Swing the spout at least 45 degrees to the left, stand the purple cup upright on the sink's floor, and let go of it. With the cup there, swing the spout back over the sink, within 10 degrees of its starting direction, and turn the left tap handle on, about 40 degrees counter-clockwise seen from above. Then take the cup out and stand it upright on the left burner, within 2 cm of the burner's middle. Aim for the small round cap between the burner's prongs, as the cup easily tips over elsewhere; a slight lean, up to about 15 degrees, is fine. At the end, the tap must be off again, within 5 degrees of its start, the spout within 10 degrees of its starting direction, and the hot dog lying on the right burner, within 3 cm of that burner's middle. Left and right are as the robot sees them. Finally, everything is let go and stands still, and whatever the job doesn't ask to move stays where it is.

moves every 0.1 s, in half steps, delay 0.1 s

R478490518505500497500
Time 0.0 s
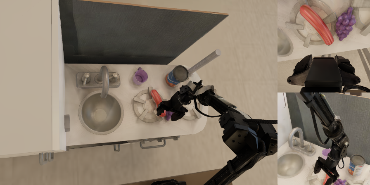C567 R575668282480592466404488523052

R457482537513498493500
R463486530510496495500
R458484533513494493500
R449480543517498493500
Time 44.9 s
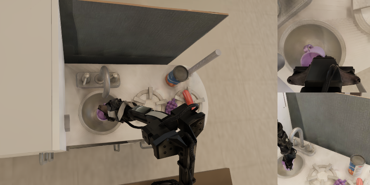C567 R529681281495600500408495540007

R563426514505468504494
R579458516501478503494
R579482516499484502494
R580492513499488502494
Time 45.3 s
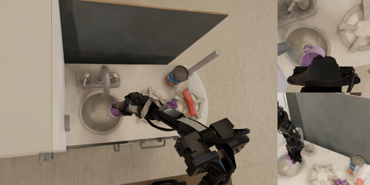C567 R542672284493600501401493516007

R551494506
R551496510497496501494
R563496514497484503494
R576498520499486504494
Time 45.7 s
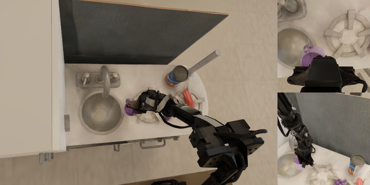C567 R553671286493600498400493503007

R550498514
R544500512501498503494
R546504508499488502494
R546502508497494501494
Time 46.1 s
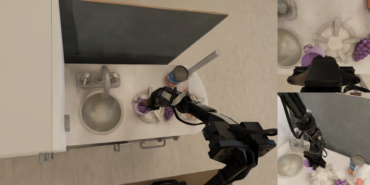C567 R563671289492600500400492494006

R540502506497496501494
R528502505499496502494
R521506507
R517508507
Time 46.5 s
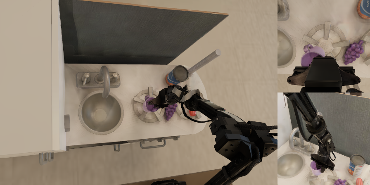C567 R569671291492600500401492491006

R513508506
R511508506
R511508506
R511510504
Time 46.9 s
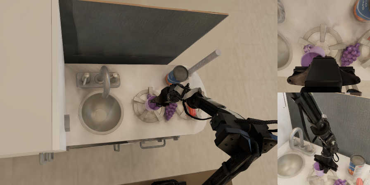C567 R571673293492600500401492491006

R510508503
R506504500
hold
hold
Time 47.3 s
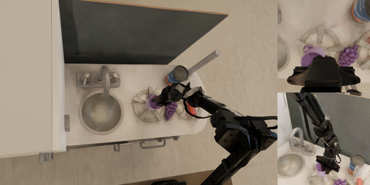C567 R572674294492600500401492492006

hold
R502504501
R506512502
R506516502
R504516499
